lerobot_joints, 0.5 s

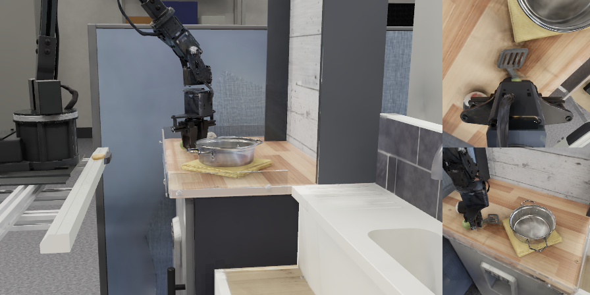R joints 20 8 42 1 38 70, 236 81 18, 2 1 -100, -79 -61 -2, 15. Camera 163 -786 178, 14 97 -19, 99 -14 0
{"j1.pos": 20.0, "j2.pos": 7.5, "j3.pos": 42.4, "j4.pos": 0.8, "j5.pos": 38.0, "j6.pos": 69.7, "grip.pos": 27}

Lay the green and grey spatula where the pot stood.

{"j1.pos": 20.2, "j2.pos": 8.0, "j3.pos": 42.9, "j4.pos": 0.8, "j5.pos": 37.4, "j6.pos": 69.7, "grip.pos": 0}
